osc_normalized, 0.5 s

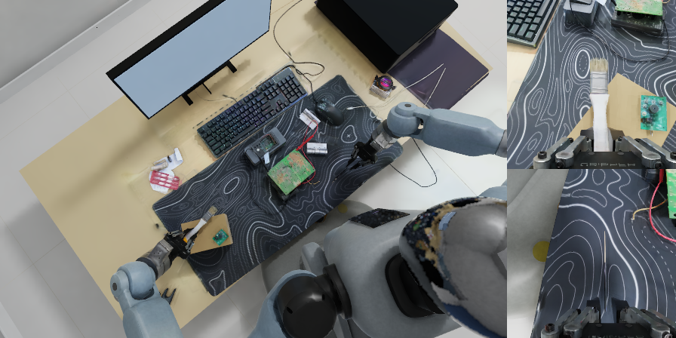R 263 -162 30, -20 43 -88, 91 42 0, 15. L 226 434 155, 27 -48 -84, -87 -49 0, 17. Camera 165 255 1277, 17 -6 -98, -34 -94 0

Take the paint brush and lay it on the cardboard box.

[0.013, -0.005, 0.007, 0.000, 0.000, 0.000, 0.72, -0.015, 0.040, -0.159, 0.000, -0.005, 0.012, 1.00]
